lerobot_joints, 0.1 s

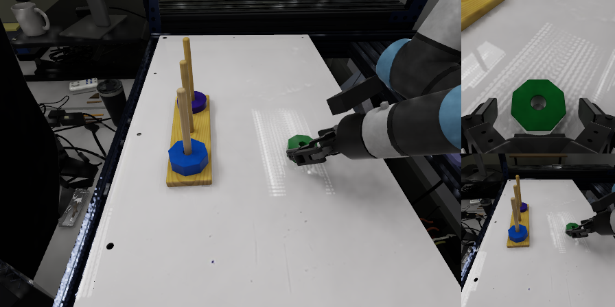R joints -163 -71 142 -177 -133 67, 404 91 35, 39 -59 -71, -83 -55 0, 85. Camera 579 467 411, -4 -69 -72, -100 6 0
{"j1.pos": -162.6, "j2.pos": -70.7, "j3.pos": 141.7, "j4.pos": -176.6, "j5.pos": -132.7, "j6.pos": 67.5, "grip.pos": 100}

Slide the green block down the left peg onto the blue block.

{"j1.pos": -164.3, "j2.pos": -68.0, "j3.pos": 141.8, "j4.pos": -180.8, "j5.pos": -132.2, "j6.pos": 65.4, "grip.pos": 100}
